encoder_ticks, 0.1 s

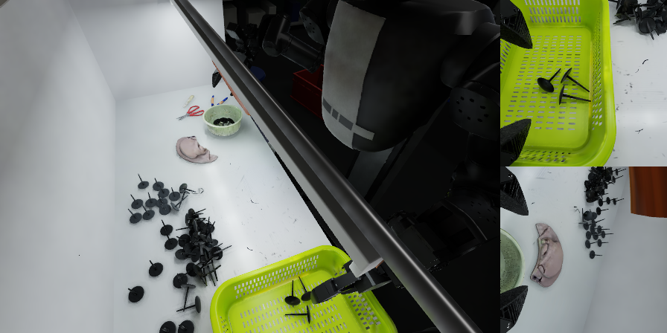R joints 32 -8 -59 -139 -2 43 78, 266 -441 206, 74 33 -59, 40 -92 -1, 92. L joints 28 6 24 -137 -64 -16 -82, 312 309 96, 44 -9 -89, -89 10 -45, 92. Camera 531 371 700, -29 -61 -74, -90 43 0
2416,1952,1375,468,2023,2537,2936,92,2366,2117,2326,486,1321,1866,1112,92

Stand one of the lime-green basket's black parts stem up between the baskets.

2416,1952,1375,468,2023,2537,2936,92,2355,2105,2282,483,1250,1874,1090,52
